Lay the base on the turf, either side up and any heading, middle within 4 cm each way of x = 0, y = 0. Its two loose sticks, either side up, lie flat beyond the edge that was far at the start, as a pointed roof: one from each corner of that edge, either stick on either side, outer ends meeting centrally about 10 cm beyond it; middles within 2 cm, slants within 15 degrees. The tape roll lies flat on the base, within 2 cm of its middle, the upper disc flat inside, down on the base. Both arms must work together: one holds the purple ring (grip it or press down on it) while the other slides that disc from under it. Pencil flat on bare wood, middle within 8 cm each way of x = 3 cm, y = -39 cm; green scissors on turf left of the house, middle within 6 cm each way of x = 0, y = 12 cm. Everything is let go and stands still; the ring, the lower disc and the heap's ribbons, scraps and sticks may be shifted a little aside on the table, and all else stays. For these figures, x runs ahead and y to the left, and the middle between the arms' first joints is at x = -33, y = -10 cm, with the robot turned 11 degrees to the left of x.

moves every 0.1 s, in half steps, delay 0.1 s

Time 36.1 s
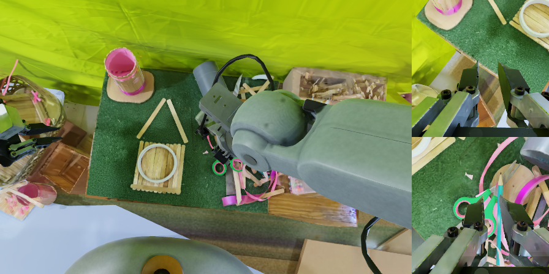C578 R511674282485598513564500577015e584541239 L430658286551581529549500413019e339549207

R517496510e476456502
R519494510501498498500
R518496508
R517496508502498499500e479468499
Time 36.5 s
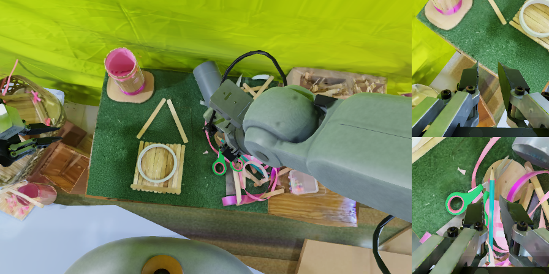C578 R514673284484598513562500578015e581536239 L430658286551581529549500413019e339549207

R512496505e469458506
R507496504
hold
hold
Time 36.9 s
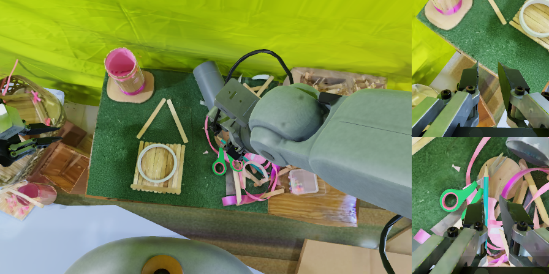C578 R516673284484598513562499579015e578532240 L430658286551581529549500413019e339549207

hold
R496520501501498502500
R492536500
R494544493498498499500e469510531
R494534500e462502528
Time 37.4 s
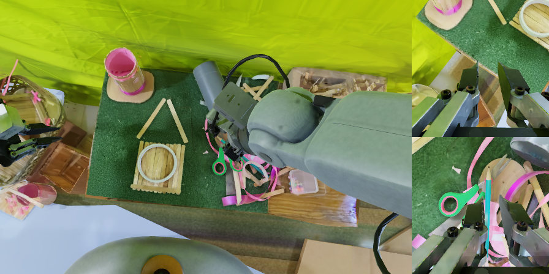C578 R514678284483598513561500579015e577534243 L430658286551581529549500413019e339549207

R499526502
R501522502
R499520502
R499518502e479500514
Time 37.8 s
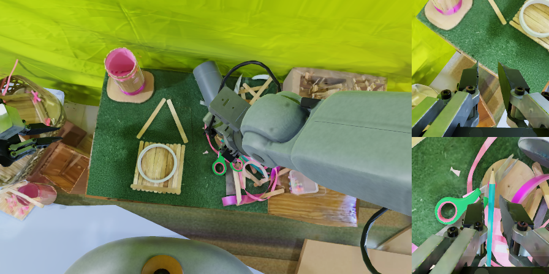C578 R514683284484598513561499579015e572536246 L430658286551581529549500413019e339549207

R499516502e479498514
R501514502
R499512502
R500510500
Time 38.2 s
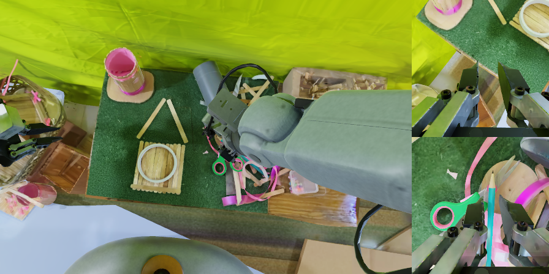C578 R513685285484598513561499580015e569536248 L430658286551581529549500413019e339549207

R500504500
hold
hold
R500500500500500500485
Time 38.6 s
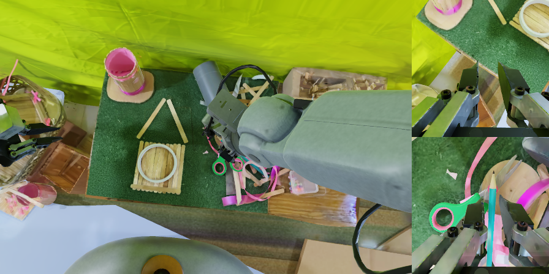C578 R513686285484598513561499579015e569537249 L430658286551581529549500413019e339549207

R500500500500500500485
R500500500500500500491
hold
hold
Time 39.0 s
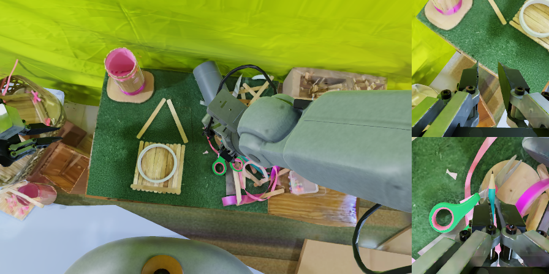C578 R513686285484598513561499579005e569536248 L430658286551581529549500413019e339549207

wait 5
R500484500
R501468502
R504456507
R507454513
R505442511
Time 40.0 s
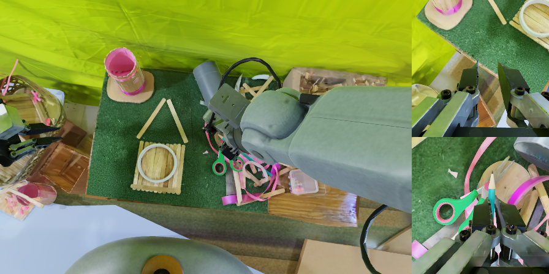C578 R514680286484598513561499579005e570532246 L430658286551581529549500413019e339549207

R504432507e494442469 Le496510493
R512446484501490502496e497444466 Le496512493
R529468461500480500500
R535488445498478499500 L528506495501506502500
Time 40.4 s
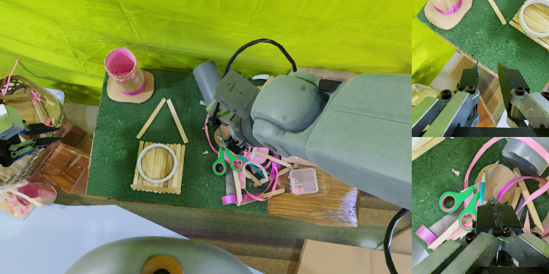C578 R516669285483598513556499583000e571523240 L430658286551581529549500413019e339550207

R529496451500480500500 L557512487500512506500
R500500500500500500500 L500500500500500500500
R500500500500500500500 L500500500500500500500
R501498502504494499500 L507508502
